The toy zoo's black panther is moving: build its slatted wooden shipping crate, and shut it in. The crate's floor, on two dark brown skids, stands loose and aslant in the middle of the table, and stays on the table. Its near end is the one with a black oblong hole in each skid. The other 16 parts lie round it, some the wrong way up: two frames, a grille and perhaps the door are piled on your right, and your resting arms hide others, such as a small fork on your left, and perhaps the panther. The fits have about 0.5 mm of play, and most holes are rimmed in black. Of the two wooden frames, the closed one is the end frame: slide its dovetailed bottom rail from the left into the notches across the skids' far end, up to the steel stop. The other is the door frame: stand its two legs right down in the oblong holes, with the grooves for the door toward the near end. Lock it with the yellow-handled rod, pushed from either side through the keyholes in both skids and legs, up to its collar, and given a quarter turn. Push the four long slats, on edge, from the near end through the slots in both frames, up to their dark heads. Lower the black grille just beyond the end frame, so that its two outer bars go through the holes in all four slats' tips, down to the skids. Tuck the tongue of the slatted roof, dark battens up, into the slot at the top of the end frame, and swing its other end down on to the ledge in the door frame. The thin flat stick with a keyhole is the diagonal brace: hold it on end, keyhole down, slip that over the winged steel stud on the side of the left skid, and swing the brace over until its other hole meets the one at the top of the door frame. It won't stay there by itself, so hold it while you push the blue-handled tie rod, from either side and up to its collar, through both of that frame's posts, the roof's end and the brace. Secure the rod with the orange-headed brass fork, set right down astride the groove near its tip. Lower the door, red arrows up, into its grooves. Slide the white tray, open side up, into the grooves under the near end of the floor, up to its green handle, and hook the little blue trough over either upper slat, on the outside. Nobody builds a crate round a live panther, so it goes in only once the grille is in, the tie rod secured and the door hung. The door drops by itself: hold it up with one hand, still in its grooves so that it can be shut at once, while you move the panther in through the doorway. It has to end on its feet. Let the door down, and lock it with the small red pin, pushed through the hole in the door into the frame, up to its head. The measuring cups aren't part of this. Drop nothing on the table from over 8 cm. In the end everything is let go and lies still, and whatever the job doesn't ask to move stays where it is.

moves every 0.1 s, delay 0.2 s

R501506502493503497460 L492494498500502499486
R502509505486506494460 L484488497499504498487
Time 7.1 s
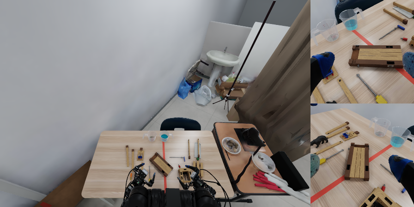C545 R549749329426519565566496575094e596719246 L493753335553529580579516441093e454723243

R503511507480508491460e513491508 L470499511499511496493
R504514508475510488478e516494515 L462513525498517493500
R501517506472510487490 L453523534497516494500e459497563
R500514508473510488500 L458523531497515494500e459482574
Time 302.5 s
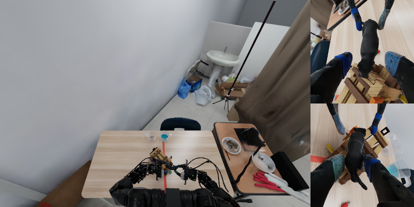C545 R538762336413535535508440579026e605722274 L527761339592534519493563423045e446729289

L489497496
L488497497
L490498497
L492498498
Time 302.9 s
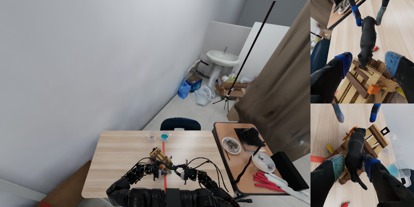C545 R538762336413535535508440579026e605722274 L523760338592534519493563423045e443726288

L492499498
L492498498
L491498498
L494499499
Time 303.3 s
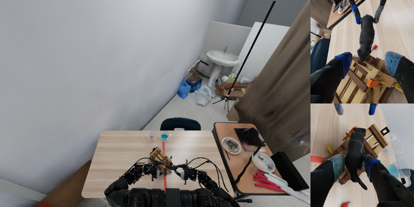C545 R538762336413535535508440579026e605722274 L521759337592534518492563422045e441724287

L497500499
hold
hold
R511501493498503501490 L500501503495493500481
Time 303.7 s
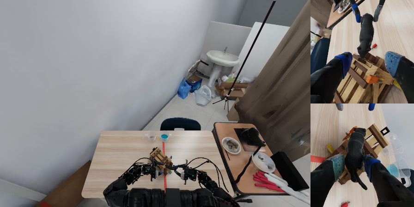C545 R538762336413535535508440579026e606721274 L519759337592534518492563422045e440723286

R523502486496505503490 L501501505490488500481
R537505475493506504490 L504502507486483501489
R545504470492508505490 L505503508482479501500
R551507466490509504490 L507502508480477500500
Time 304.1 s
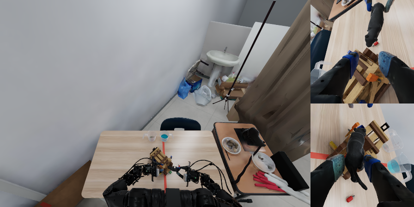C545 R545761331413531539516443581026e608715270 L519759340588538530506553415027e441725284

R552507465490509505490 L507502509480476500500
R552509466489509505490 L507501509481476500500
R552510466489510505490 L507501509482477500500
R531522478486515506490 L508502509483478500500
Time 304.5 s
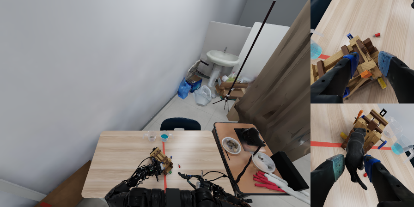C545 R565763318416529546532456584026e612705266 L521761343574550545537527411027e445729282

R509534489482519508490 L508502509483479499500
R479535505485517510490 L508503509484481499500
R462534518488514507490 L507504512487483500500
R454529525491512507490 L508509511492489500500
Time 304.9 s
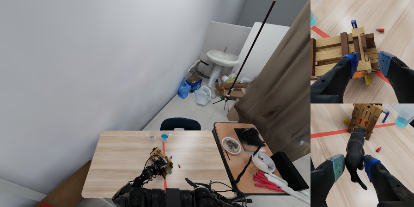C545 R571775312426533558554479581026e610709262 L523764346558563551563506422027e453736283

R452527524491511507490 L508516509496495500500
R457523525492509506490 L505513504
R462519526494508506490 L502505502
R472511528496506504490
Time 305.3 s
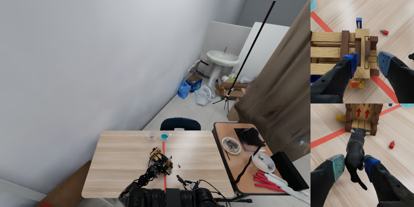C545 R553786322433536565567493574026e601724260 L525768349552568551571499429027e460740286

R477505527497503502490
R484499526
R487497523e489511509
R493498512e492507504
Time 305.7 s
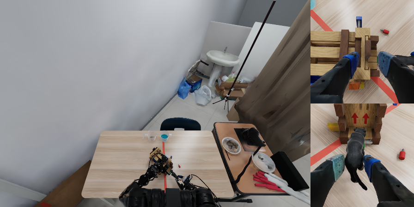C545 R544789333436537567572498570026e594732263 L525768350552568552571499429027e460740286

R499498506
hold
hold
hold
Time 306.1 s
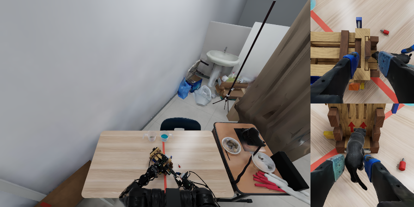C545 R542789336435536567572499570026e591734265 L526768350552568552571499429027e460740286

L501504502
L502506504
L503508503501500500500
L502506503
L502507501
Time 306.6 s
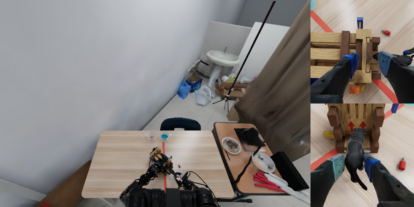C545 R542789336435536567572499570026e591734265 L526770351552567553571500430027e461740286

L502507501
L503507502
L502504501
L501502500500500501473
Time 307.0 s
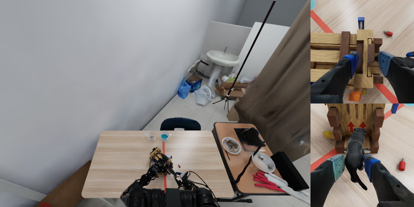C545 R542789336435536567572499570026e591734265 L527772352552567553572500430027e462740287

L501500500500500501473
L501500499500500500487
L500500500500500500493
L499500500500500500493
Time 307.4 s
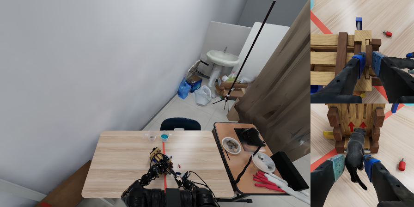C545 R542789336435536567572499570026e591734265 L528773352552567553571500430007e463741287

L499500500500500500493
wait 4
L500489500
L500477500
L501469501
L501467501
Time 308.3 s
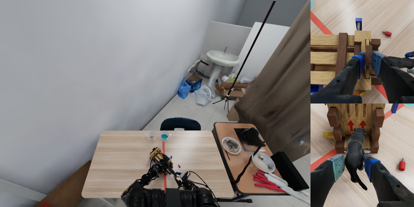C545 R542789336435536567572499570026e591734265 L528769352552568553571501430008e463740288

L501467501
L501468501
L501480501
L501491502
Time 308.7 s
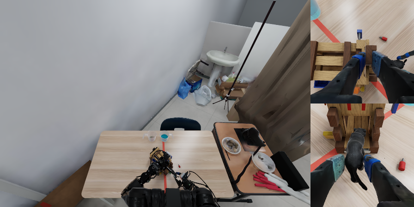C545 R542789336435536567572499570026e591734265 L528758352552568553571501429008e463740290

L500497501
L500498501
L500498502
L500498501
L500498501
L500499501
hold
R496500505
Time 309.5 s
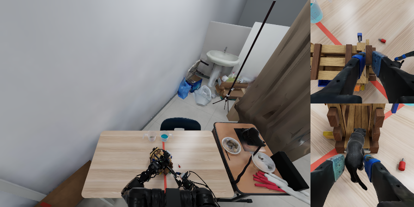C545 R542789336435536567572499570026e591734265 L528756352552567553571501429008e463739292

R492500510499500499490
R486500514
R483500516
R481499516
R483501514
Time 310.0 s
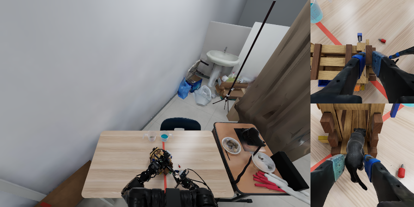C545 R538789342436537567572499569026e589736268 L528756352552567553571500429008e463739292

R488501509
R490501507
R490502506
R490500506
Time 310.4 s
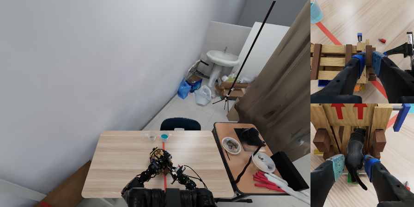C545 R534789347436537567572499569026e585739272 L528756352552567553571500429008e463739292

R492501504
R494501503
R494503502
R494505503
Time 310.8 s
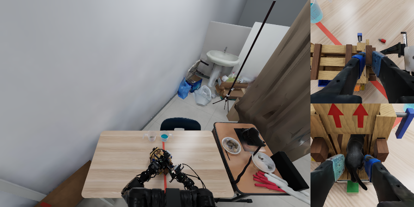C545 R531789349436537567572499569026e583740274 L528756352552567553571500429008e463739292

R494506503
R496503501
R499502500
R500502499
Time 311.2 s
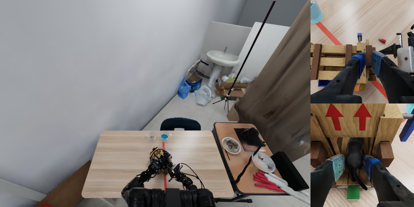C545 R529790351436537567572499570026e581741275 L528756352552567553571501430008e463739292

R500502499
R500502499
R500502499
R500502499
R500502499
hold
hold
R500502499
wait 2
R500501499500500500514
R500501499500500500507
R500501499500500500505
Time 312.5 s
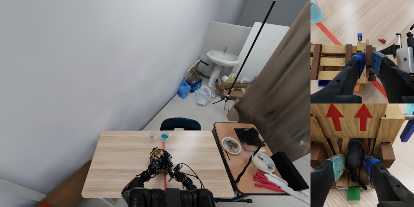C545 R529790350435537567572499570027e581741275 L528756352552567553571501430008e463739292

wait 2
R501498501
R507498495
R514499488
R517499484
